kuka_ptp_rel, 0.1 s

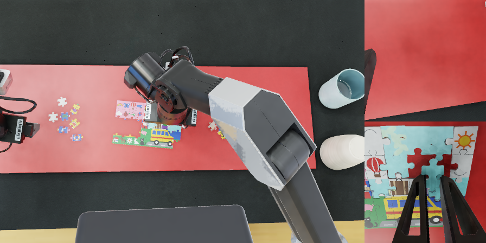R joints 43 137 -101 47 -9 50, 315 -51 26, 0 -1 -100, -13 -99 1, 14. L joints -10 101 -44 7 1 2, 308 272 82, 27 -6 -96, -21 -98 1, 95. Camera 150 -3 852, 19 -9 -98, -4 -100 8

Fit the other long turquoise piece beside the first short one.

R: PTP_REL {A1 0.15, A2 0.66, A3 -1.24, A4 0.42, A5 -0.02, A6 0.15}
R: GRIP(11.2)
